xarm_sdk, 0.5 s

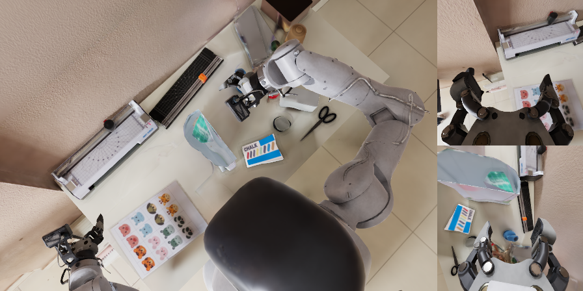R 412 -251 274, 36 53 -77, 92 -7 39, 86. L 460 338 186, 79 -22 -58, -27 -96 1, 121. Camera 187 18 1236, 15 -14 -98, -70 -72 0
right.set_servo_cartesian([412.0, -250.6, 273.9, 153.3, -30.9, 100.0])
right.set_gripper_position(608)
left.set_servo_cartesian([460.0, 337.6, 185.6, 178.9, -54.8, -14.6])
left.set_gripper_position(850)

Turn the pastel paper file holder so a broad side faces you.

right.set_servo_cartesian([401.3, -240.8, 266.6, 155.6, -21.1, 113.9])
right.set_gripper_position(534)
